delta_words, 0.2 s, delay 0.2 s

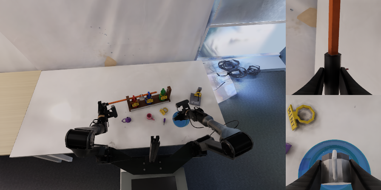R 239 946 409, -16 91 38, 93 0 38, 36. L -288 906 465, -15 44 89, 11 90 -42, 20. Camera 1031, -2 86 52, 100 3 0

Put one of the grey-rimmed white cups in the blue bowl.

R left 1 down 24 tipaway 0 close 6 L right 0 tipaway 0 close 20
